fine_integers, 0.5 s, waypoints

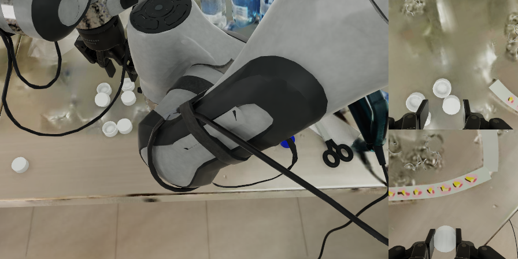R 294 78 47, 1 3 -100, -81 -58 -2, 30. L 467 203 64, 0 -2 -100, -35 -94 2, 47. Camera -17 8 700, 47 7 -88, -3 -99 -10
29356,7829,4726,-27668,14174,168,2955,46651,20321,6368,30695,-5528,-10,4739

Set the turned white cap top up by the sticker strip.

29731,7030,2208,-28008,14384,-205,33,47809,20518,6186,30967,-5413,-24,4783
